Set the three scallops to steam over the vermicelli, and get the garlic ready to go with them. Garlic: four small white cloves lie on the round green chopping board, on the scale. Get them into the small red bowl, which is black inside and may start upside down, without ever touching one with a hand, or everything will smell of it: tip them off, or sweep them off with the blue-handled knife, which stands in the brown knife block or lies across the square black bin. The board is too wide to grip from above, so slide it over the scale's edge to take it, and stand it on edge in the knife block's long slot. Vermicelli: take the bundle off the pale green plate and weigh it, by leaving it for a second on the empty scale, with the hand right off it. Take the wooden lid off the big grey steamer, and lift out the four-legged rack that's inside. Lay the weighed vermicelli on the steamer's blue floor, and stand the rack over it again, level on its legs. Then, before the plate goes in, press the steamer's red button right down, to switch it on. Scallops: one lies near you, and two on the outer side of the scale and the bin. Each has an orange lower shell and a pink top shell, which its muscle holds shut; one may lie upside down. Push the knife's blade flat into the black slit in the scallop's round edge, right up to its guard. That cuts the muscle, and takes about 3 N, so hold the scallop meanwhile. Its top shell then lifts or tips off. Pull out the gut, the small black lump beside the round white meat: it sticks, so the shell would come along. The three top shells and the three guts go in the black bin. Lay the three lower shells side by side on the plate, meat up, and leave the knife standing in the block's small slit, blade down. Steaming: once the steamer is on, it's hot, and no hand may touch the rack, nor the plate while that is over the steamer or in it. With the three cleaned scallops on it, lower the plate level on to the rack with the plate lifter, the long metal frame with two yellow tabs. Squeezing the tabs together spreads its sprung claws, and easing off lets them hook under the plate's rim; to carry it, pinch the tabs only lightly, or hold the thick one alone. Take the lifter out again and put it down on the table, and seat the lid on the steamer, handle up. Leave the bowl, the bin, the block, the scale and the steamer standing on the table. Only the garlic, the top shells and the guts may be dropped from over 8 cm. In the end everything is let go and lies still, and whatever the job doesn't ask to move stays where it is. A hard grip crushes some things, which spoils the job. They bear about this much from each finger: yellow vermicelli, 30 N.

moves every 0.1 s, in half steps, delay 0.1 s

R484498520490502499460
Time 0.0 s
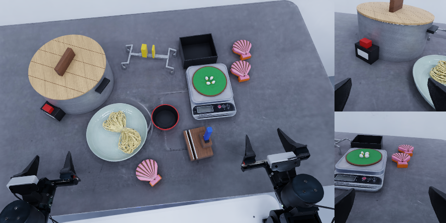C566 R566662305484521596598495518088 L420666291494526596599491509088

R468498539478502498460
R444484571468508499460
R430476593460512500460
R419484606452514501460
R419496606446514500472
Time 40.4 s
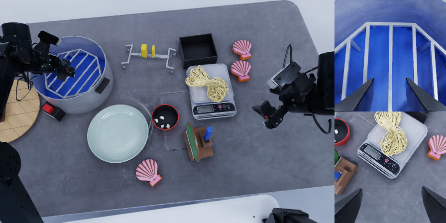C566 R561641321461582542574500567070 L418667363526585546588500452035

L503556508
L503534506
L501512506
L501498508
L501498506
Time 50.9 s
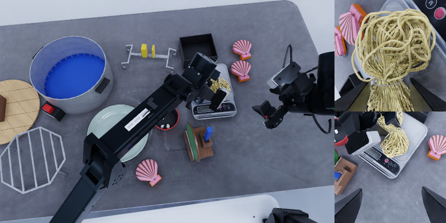C566 R561641321461582542574500567070 L532678355542575551452566442043

L498502498498500502490
L500504500500500500490
L500506500500500500490
L498506498498500502490
L496506498498500502490
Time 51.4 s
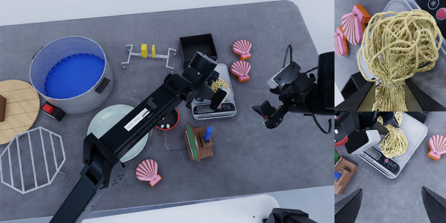C566 R561641321461582542574500567070 L532677355542575551452566443031

L498506498498500502490
L496508500500498502490
L496506500500498502490
L496506500500498502495
L498506500500500502495
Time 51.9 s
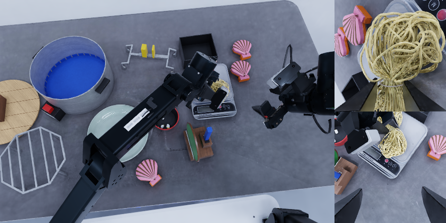C566 R561641321461582542574500567070 L533677355543574551452567443028

L491482491502502500495
L486458484504502498505
L468432481504502496500
L459406486509500491500
L423396506511490489500
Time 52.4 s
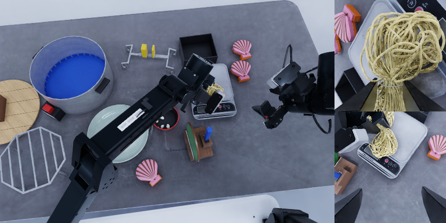C566 R561641321461582542574500567070 L527675350540578548449563441028

L395400523511480487500
L372418533509474491500
L366428534507472491500
L366428530507472491500
L368430529507472493500
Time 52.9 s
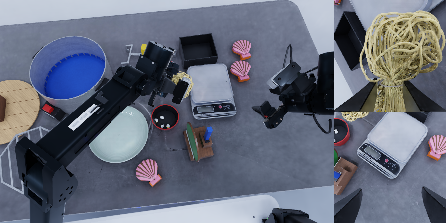C566 R561641321461582542574500567070 L500663352532578554459563434028

L369436527507472493500
L369446525505472494500
L367452524505472494500
L369456525507474495500
L371460525507474495500
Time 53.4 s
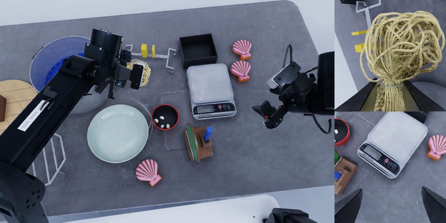C566 R561641321461582542574500567070 L463656357516579559477561424028

L373464525507474495500
L373466525509476495500
L371468525509476495500
L379480524504478496500
L387492526500480498500
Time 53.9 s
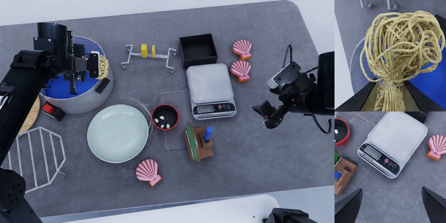C566 R561641321461582542574500567070 L429655360502581559496559419028

L429532523490488497500
L466560517482494498500
L499570514478500496500
L505564515480502496500
L506548517486502497500
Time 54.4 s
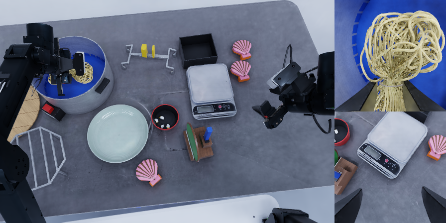C566 R561641321461582542574500567070 L416671362496590542503543410028

L506540517490502497500
L506532517494502497500
L506530517496502496500
L507514513
L505510507
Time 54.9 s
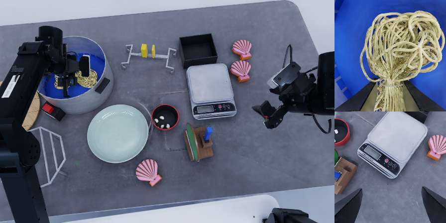C566 R561641321461582542574500567070 L416681364497594533504534406028

L506510503
L506510503
L506510503
L506510503
L506510503
L506510503
L506510503
L506508503
L506510503
L506510503
L506510503
L506508503498502496532
L506508503498502496532
L506480497506502497522
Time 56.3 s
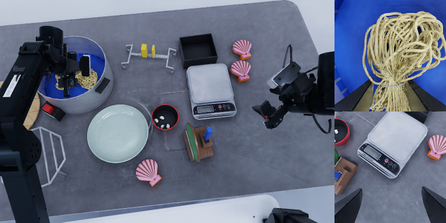C566 R561641321461582542574500567070 L416683363497595531504531405046

L506432505522502498505
L504392504534500500500
L504380504538500500500
L501368494540498500500
L500358484540494498500
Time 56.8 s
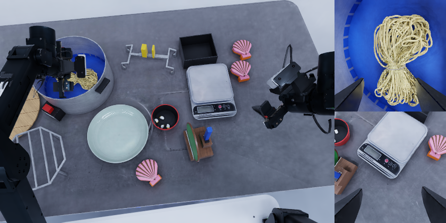C566 R561641321461582542574500567070 L416670360498590543503544410059

L487382446538464484500
L473412411532436467500
L461452387523414454500
L456472383520402448500
L456490379518398446500
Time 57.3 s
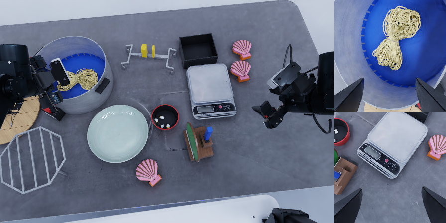C566 R561641321461582542574500567070 L412654339493582557545554428059

L458498379518398446500
L458510383518402448500
L458518385518404448500
L459528389517406450500
L465530392517410452500
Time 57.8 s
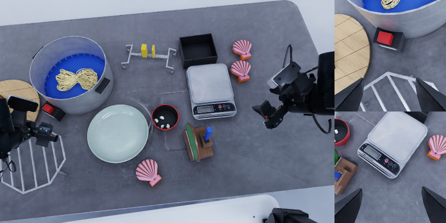C566 R561641321461582542574500567070 L404661308483584552596526488059

L473524413516426461500
L477514433515440469500
L485498472514466483500
L492486497511486495500
L497480512510498501500
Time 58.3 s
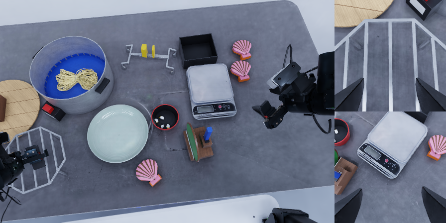C566 R561641321461582542574500567070 L399669290482586547594501534059

L495480512510498503500
L495480512510498503500
L495480512510498503500
L495484510508500503500
L495488506
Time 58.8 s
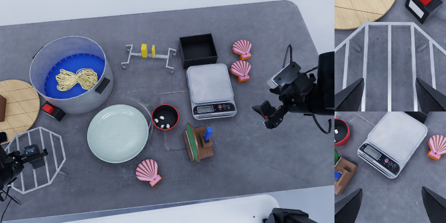C566 R561641321461582542574500567070 L399668291481585549594500535059

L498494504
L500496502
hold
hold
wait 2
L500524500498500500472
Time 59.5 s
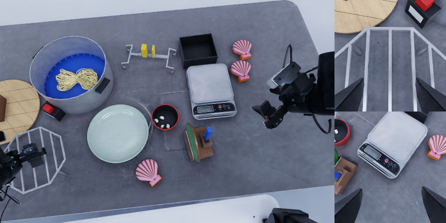C566 R561641321461582542574500567070 L399667291481584551594500535059

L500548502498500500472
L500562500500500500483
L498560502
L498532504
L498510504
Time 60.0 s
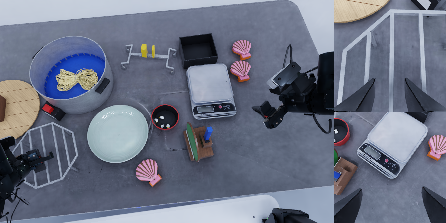C566 R561641321461582542574500567070 L399677291482584550594500535032

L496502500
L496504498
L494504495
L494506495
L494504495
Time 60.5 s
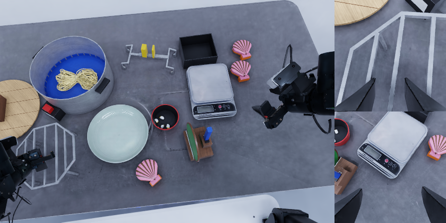C566 R561641321461582542574500567070 L400677292482584552594499534031

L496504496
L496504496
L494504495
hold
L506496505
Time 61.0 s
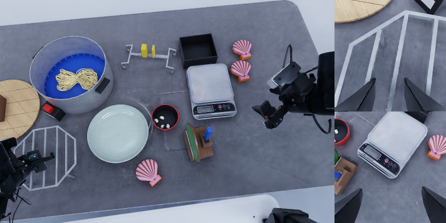C566 R561641321461582542574500567070 L398678291480584550593501536031

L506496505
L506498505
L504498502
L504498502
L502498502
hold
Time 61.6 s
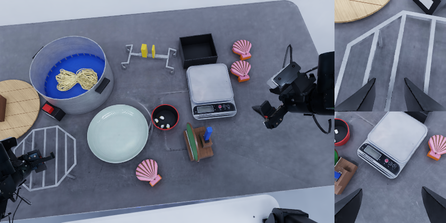C566 R561641321461582542574500567070 L399678291481584550594500535031

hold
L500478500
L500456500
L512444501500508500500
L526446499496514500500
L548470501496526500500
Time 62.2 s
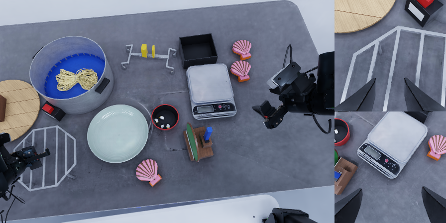C566 R561641321461582542574500567070 L399671292481583552594500534031

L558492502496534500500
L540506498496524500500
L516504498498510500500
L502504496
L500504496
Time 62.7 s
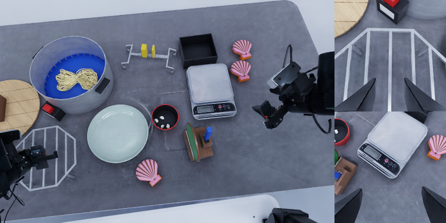C566 R561641321461582542574500567070 L408667293490584554598500518031

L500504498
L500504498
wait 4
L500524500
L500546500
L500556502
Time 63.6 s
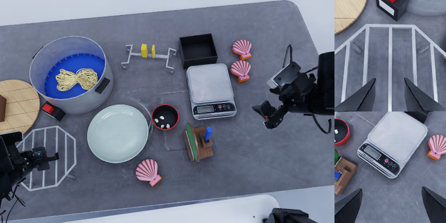C566 R561641321461582542574500567070 L408670292491585552598500518031

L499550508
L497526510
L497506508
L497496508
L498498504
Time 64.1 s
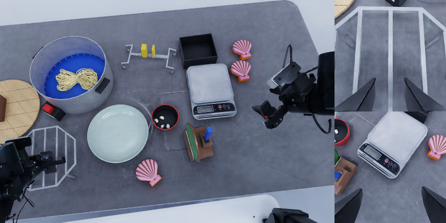C566 R561641321461582542574500567070 L408679292491585553599500517031

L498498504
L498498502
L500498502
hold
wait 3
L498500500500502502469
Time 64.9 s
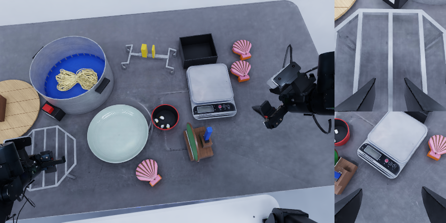C566 R561641321461582542574500567070 L408678293491584553599500517031

L500500500500502502469
L500500500500500500482
hold
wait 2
L500470500
L500442500
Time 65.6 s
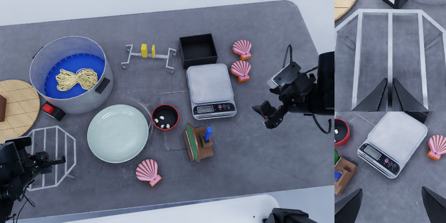C566 R561641321461582542574500567070 L408678292491584553599500517005

L498400502
L500380500
L505374515
L509380529496504500496
L515414570496506500496
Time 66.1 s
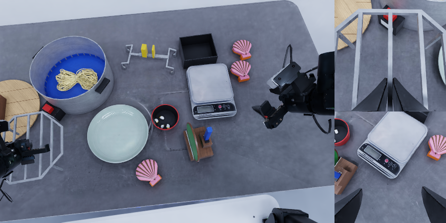C566 R561641321461582542574500567070 L408652296490583554599501517005

L520444601498508500496
L521476625498508498496
L520488635500508498496
L522494641502508500496
L521494643504508500496
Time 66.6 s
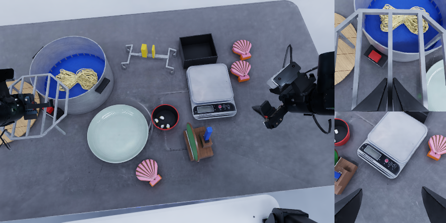C566 R561641321461582542574500567070 L412643322495585552600501509005

L521494643504508500496
L522496641502508500496
L522504635500508500496
L521514627498508500496
L514552580498506500496
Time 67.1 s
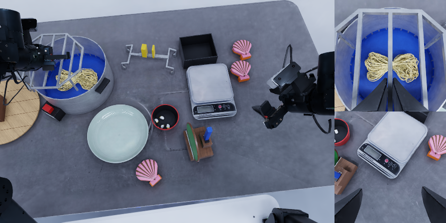C566 R561641321461582542574500567070 L417642356498584554600501502005

L508588535
L503602512
L503594512
L503582512508502499496
L503574514508502499496
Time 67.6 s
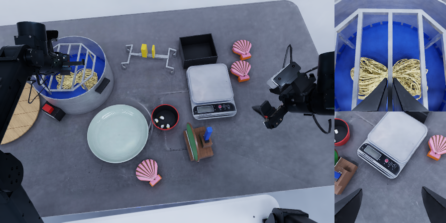C566 R561641321461582542574500567070 L418665362499586550600501501005

L503554514506502499496
L503540514506502499496
L503522510
L503510508
L503502506
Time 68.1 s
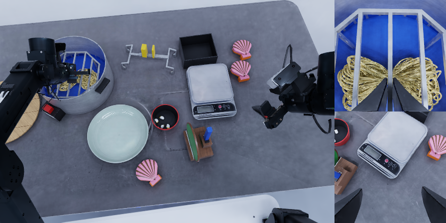C566 R561641321461582542574500567070 L418675363499585553600501501005

L504504504
L504504504
L504502504
L502502504
hold
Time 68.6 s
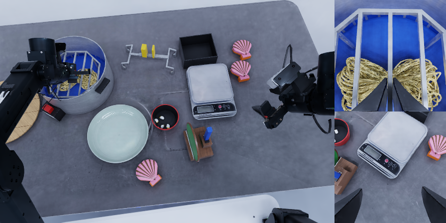C566 R561641321461582542574500567070 L418676363499585553600500501005

hold
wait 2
L500500498500500500520
L500500498500500500520
L500468498500500500515
L500440496
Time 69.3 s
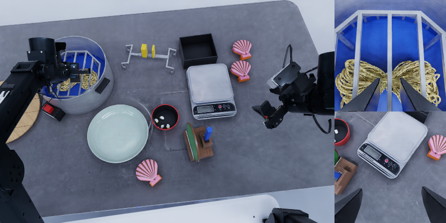C566 R561641321461582542574500567070 L419675364500584554600500500022

L493400487500502502500
L489380475498506502500
L465420426498526500500
L442470383498542500500
L426504364498552502500
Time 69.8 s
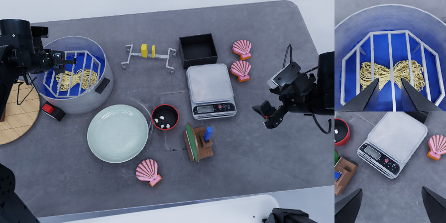C566 R561641321461582542574500567070 L415655356506583555600500490023

L431504370502556502500
L449522388504554500500
L462544404504548500500
L487566448502532500500
L505570486502516500500
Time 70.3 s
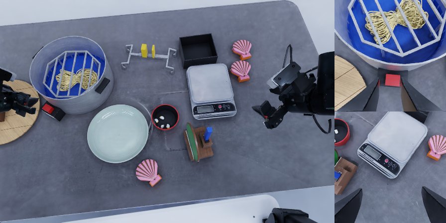C566 R561641321461582542574500567070 L399661330524583550590500457023

L513540507504508498500
L508516505
L504498500
L504498496
L505500494
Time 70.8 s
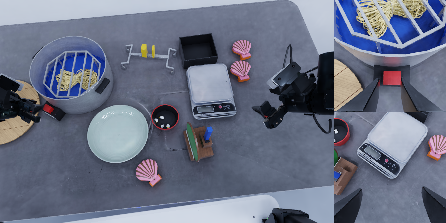C566 R561641321461582542574500567070 L399668330526582551588501453023

L505500494
L504500496
L502500496
hold
hold
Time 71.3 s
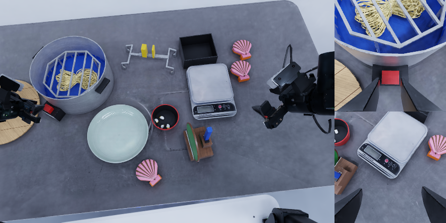C566 R561641321461582542574500567070 L400668329527582550588500452023

hold
hold
L502510502500500500476
L503522506500502500476
L505528511500502502488
L505532511
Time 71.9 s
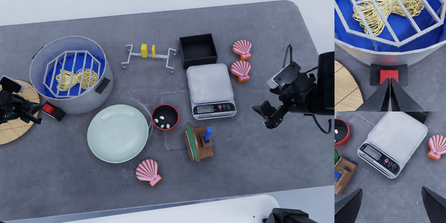C566 R561641321461582542574500567070 L400670329528582550588500452000

L501530508
L497530508
L495528506
L497526506
L496526504
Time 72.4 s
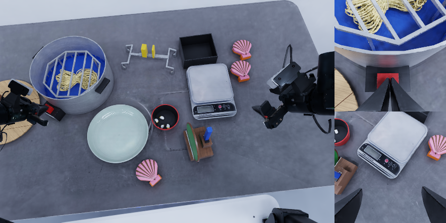C566 R561641321461582542574500567070 L401676330528582550587500451000

L496530502
L496524500
L496516500
L496514498
L496514496
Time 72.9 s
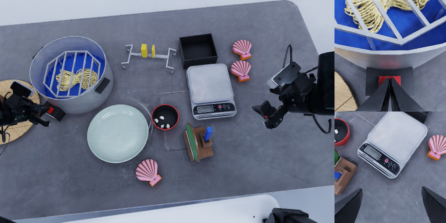C566 R561641321461582542574500567070 L401678331528581551587501450000

L496514496
L496514496
L496514496
L496512496
L497512494
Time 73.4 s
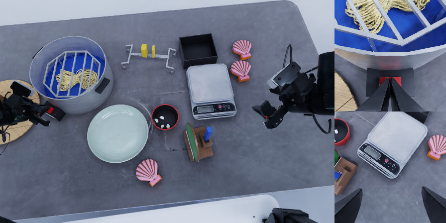C566 R561641321461582542574500567070 L401678332528581552587501450000

L497512494
L497512494
L497512494
L497512494
L493486485496500502540
L488460479496500502540
L519438470486486495530
L555420474483474486510
L605432475474460475500
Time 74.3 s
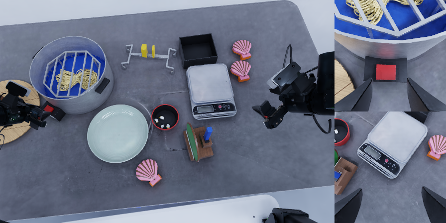C566 R561641321461582542574500567070 L403673327526585546589496456038

L625452475467446468500
L635462474463440466500
L633462476461436466500
L631460475461434466500
L633460476461434466500
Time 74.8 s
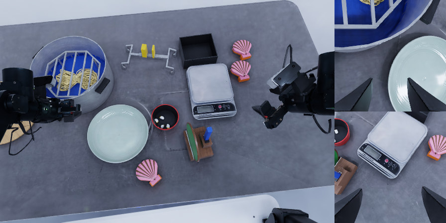C566 R561641321461582542574500567070 L433665321530590531595469498039

L633458476463434466500
L635458478463436466500
L635462478461436466500
L635464476459436466500
L637462476460436464500
